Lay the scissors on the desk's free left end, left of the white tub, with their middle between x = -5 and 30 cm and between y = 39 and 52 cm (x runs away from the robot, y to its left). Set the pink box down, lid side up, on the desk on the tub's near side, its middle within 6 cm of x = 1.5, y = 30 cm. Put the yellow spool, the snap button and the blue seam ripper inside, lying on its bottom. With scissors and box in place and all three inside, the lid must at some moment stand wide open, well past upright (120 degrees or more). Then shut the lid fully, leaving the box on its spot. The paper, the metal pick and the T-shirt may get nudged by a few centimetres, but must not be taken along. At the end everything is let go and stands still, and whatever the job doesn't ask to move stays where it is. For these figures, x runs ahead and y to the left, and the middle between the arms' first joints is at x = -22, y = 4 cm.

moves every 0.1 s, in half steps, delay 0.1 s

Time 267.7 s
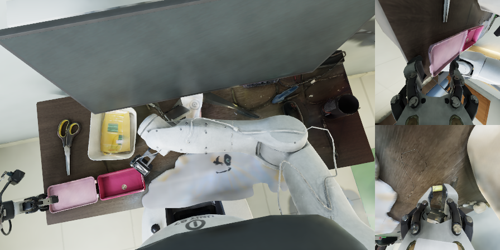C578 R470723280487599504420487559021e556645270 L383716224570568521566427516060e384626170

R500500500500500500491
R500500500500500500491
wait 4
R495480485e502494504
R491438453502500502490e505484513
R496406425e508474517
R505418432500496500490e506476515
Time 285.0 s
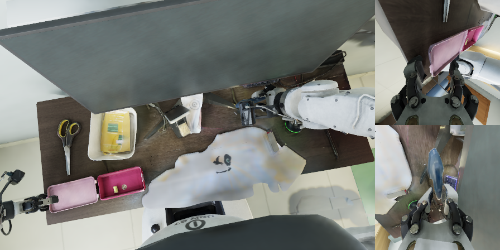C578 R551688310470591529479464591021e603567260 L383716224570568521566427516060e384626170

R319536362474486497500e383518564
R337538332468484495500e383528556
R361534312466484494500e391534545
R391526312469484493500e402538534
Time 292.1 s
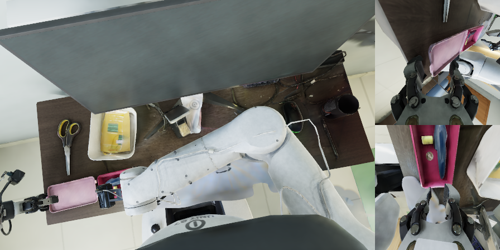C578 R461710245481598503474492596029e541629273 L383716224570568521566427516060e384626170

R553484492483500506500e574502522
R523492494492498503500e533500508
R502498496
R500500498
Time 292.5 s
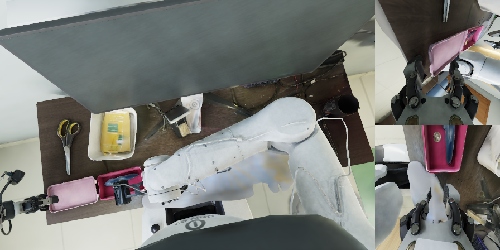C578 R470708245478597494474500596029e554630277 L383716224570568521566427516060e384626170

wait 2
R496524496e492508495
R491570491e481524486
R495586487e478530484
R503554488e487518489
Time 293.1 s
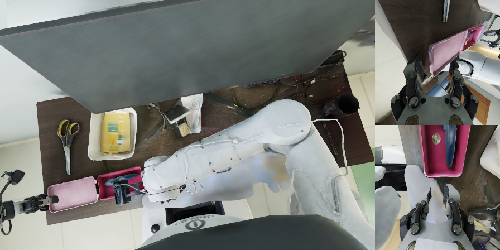C578 R468715244476597493474500596029e553632276 L383716224570568521566427516060e384626170

R503516494
R500504498
R502504498
R502504498
R502504498
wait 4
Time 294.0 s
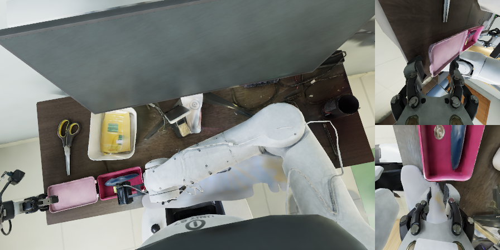C578 R468720243477597493474501596029e551634275 L383716224570568521566427516060e384626170

L512500505500502498500
L523500512
L523482510496506502500
L516462502492510503500
L508446497489512507500
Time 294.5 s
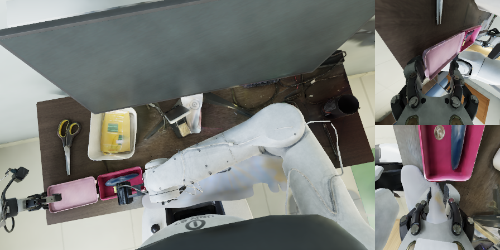C578 R468720243477597493473501596029e551634275 L387714225571568518567427516060e383623170

L510440499487512509500
L516436500485512510500
L522434502483514512500
L528440503482512514500
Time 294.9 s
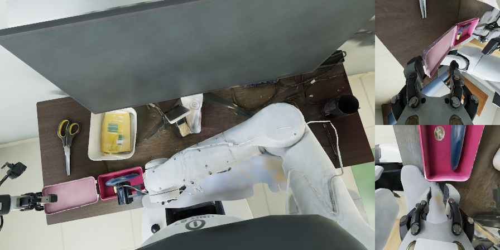C578 R468720243477597493473501596029e551634275 L389702225567574506573434518060e380610171

L532444503484512514500
L536448504482512516500
L540450506482510518500
L545452511484510520500
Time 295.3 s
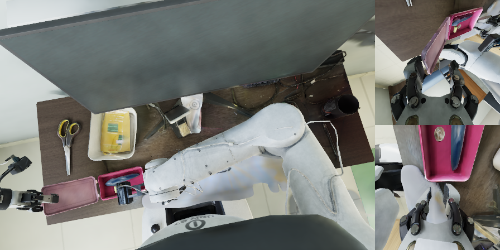C578 R468720243477597493473501596029e551634275 L395691226558581491581445521060e380598173

L545456511482510522500e500508498
L551462515485506525500e499528494
L556466518491504525500
L557472516493504525500
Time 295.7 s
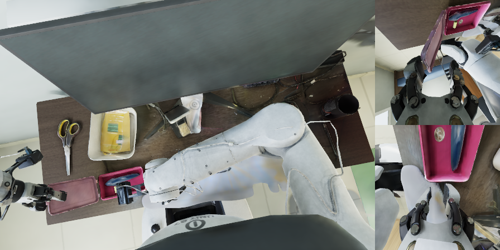C578 R468720243477597493473501596029e551634275 L404682228538589476591467524060e379599174

L558476518503500524500
L535486510502502516500
L516494504
hold
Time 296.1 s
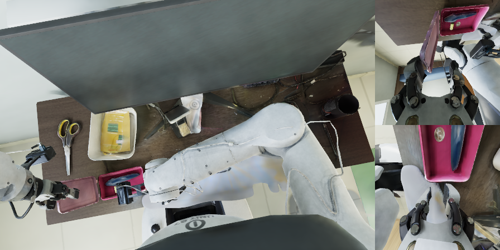C578 R468720243477597493473501596029e551634275 L412679230528593478594477524060e379603173

hold
hold
hold
hold
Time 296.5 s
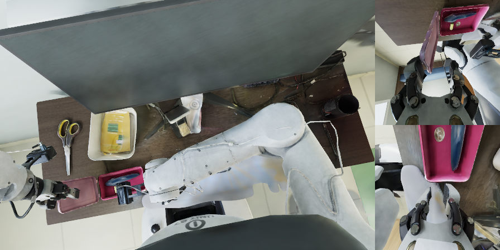C578 R468720243477597493473501596029e551634275 L412679230528593477595477523060e379603174

hold
hold
hold
hold
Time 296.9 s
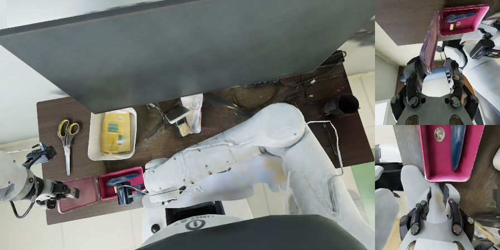C578 R468720243477597493473501596029e551634275 L412679230528593477595477523060e379603174

hold
hold
hold
hold
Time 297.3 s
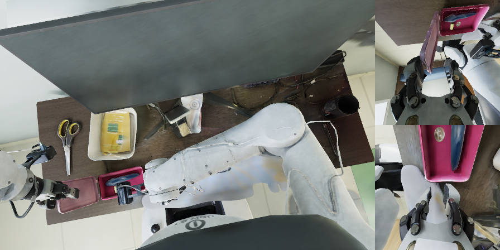C578 R468720243477597493473501596029e551634275 L412679230528593477595477523060e379602174

hold
hold
hold
hold
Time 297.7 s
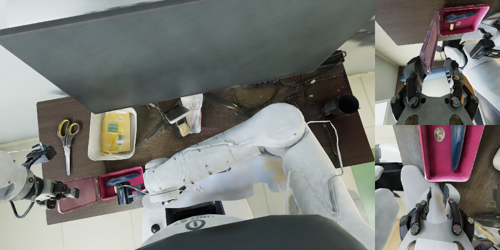C578 R468720243477597493473501596029e551634275 L412679230528593477595477523060e379602174

hold
hold
L500498500502498500500e500494498
L502498502506496499500e501480492
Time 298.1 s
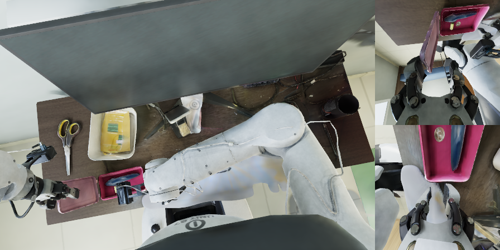C578 R468720243477597493473501596029e551634275 L412679230528593478594477524060e380601173

L504496502510496499500e503462486
L508492503514494499500e508444485
L512490503516494502500e511426489
L517490506516494504500e514416497
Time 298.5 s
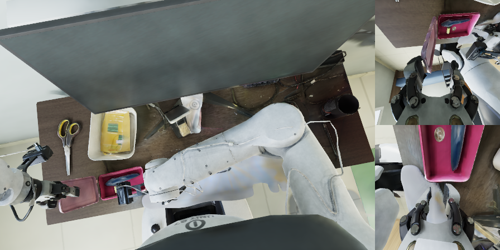C578 R468720243477597493473501596029e551634275 L413678232530595489593474526060e381591172

L525492507514494503500e519412510
L529494507512496503500e522414520
L532496505510496503500e523422529
L532500503508498503500e523434531
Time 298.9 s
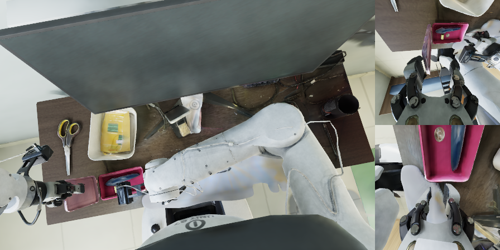C578 R468720243477597493473501596029e551634275 L419676235528596500592473529060e384576174

L528502501504500502500e519452528
L518502498e512472519
L508502497e505488509
L504502498
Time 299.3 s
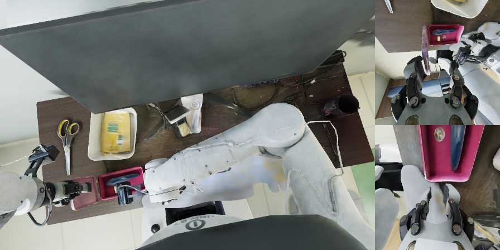C578 R468720243477597493473501596029e551634275 L422676235527596502592474528060e387568178

L504500500
hold
hold
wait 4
R509498509502502498500e506494505
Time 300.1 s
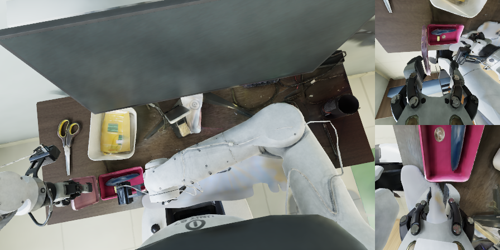C578 R468720243477597493473501596029e552633275 L423676235527596502592473528060e387568178

R536494538504504496500e526472517
R574486576507506493500e555442532
R611472610509512489500e582412539
R634452623509518489500e605390535
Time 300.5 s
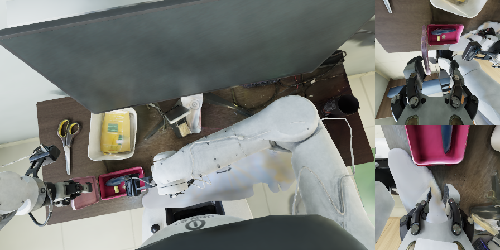C578 R481717255482598497478499598029e562623279 L423676235527596502592473528060e387568178

R644432620509522491500e621376519
R646416602507526495500e631370498
R635404575502530500500e633376476
R614402548499530506500e629392455
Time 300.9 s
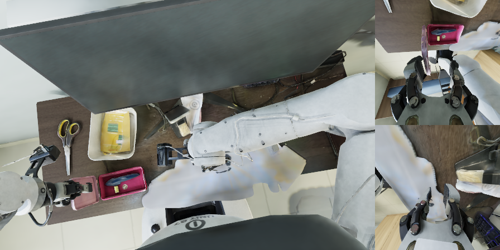C578 R506705272486599502493497600029e581604281 L423676235527596502592473528060e387568178

R586406523499528510500e617414444
R562420504499524514500e597438442
R539438496499518514500e574458449
R521462494499512508500e544478466
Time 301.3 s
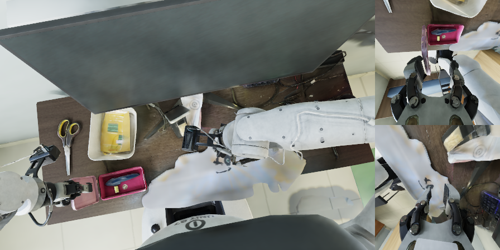C578 R522689275479598503511500599029e602589272 L423676235527596502592473528060e387568178

R508482497500504504500e518490486
R502494500
hold
hold
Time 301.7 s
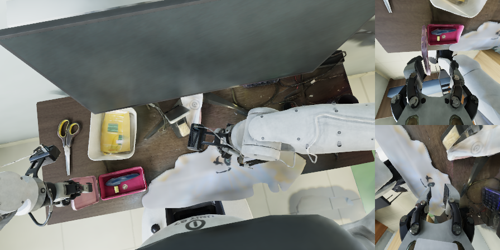C578 R524685275476597503514500599029e607586269 L423676235527596502592473528060e387568179

hold
L510502501493500511500
L520502502486502523500
L534504504481506526500
L534508504479504526500
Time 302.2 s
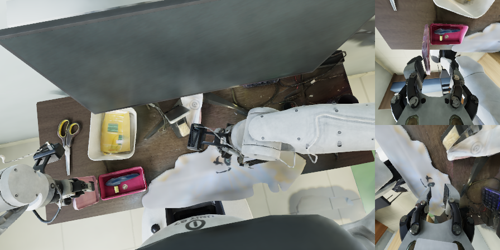C578 R524685275476597503514500599029e607586268 L425676236514599494595489530060e388569188

L534512504479504526500
L530514505481502526500
L528514505481502528500
L528514505479502528500e581476625
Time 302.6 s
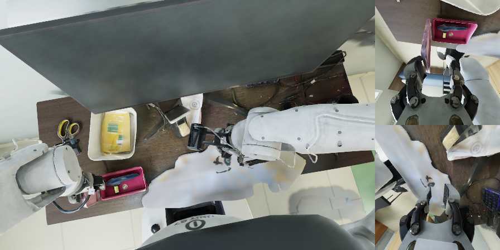C578 R524685275476597503514500599029e607586268 L431678236497598481595508530060e393567208

L538526506483498530500e591492630
L537536510490494537500
L546542507499496528500
L543542513508502523500e606506580
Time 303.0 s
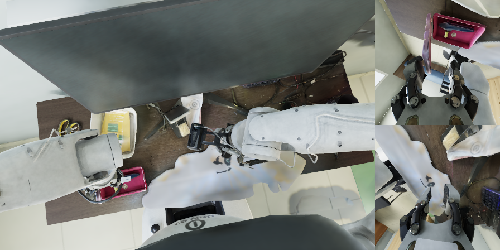C578 R524685275476597503514500599029e607586268 L439684237478593472589531533060e411565232

L541544510514502520500e602512565
L539548512518504520500
L533552510518504518500
L533556510519506514500e631520538
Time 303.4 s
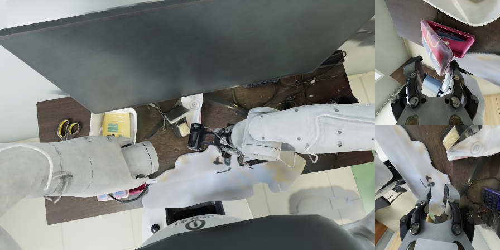C578 R524685275476597503514500599029e607586268 L448695240463591483583541537060e435569246

L527556507517508512500e626524529
L515552510517510514500
L511548507513508509500
L510546503511510507500
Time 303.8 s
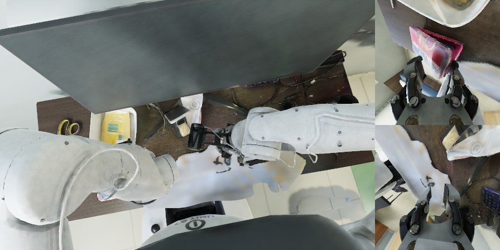C578 R524685275476597503514500599029e607586268 L453705241456589496582542538060e453575251

L508542503512508505500
L506538499512508503500e496554518
L518520502506504503500e478542514
L534506498
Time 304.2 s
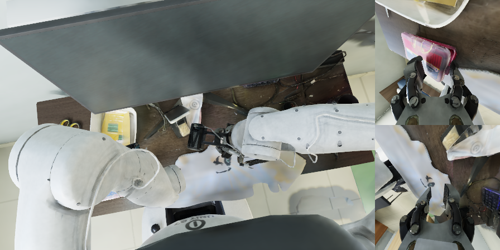C578 R524685275476597503514500599029e607586268 L454712242452588505582543537060e457581253

L543462509
L541424512
L525444513e487454487
L511480507e488488497
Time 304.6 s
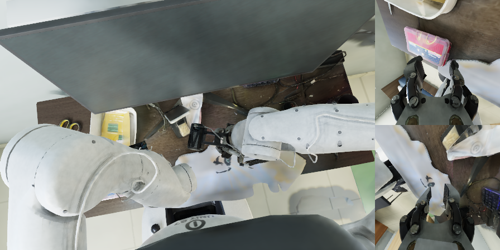C578 R524685275476597503514500599029e607586268 L461703244452588505583542537060e457578252

hold
hold
hold
hold
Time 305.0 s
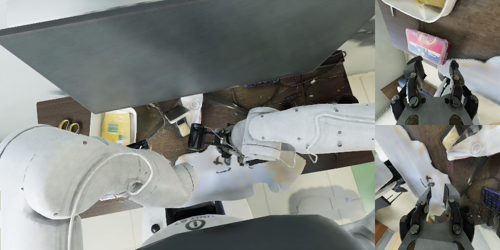C578 R524685275476597503514500599029e607586268 L461703244453588505583542537060e456577252

hold
hold
hold
hold
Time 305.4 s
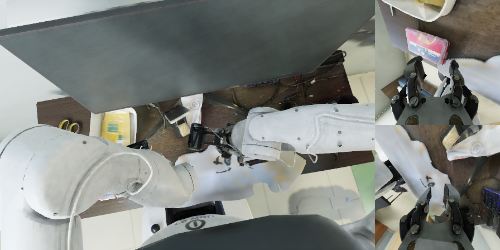C578 R524685275476597503514500599029e607586268 L461703243453588505583542537060e455577252

hold
hold
hold
hold
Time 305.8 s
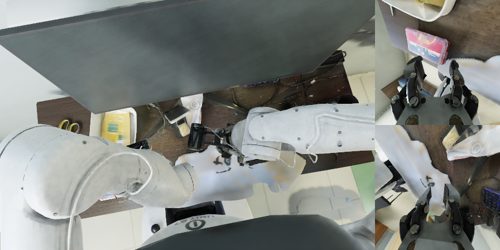C578 R524685275476597503514500599029e607586268 L461703243453588505583542537060e455577252

hold
hold
hold
hold
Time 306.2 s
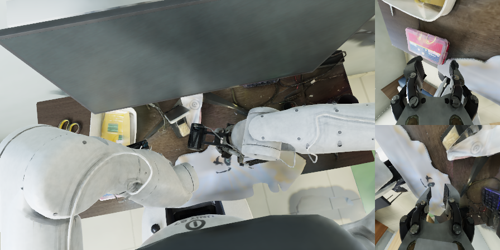C578 R524685275476597503514500599029e607586268 L461703243453588505583542537060e455577252

done
